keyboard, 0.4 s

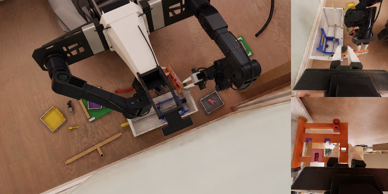R 119 1381 349, 59 71 40, -56 0 83, 24. L 202 1248 247, -80 53 -30, -36 -2 93, 16. Camera 1494, 0 99 15, 100 0 0

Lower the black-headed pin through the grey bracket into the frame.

R> x14 L> f10 w1 k1 x16
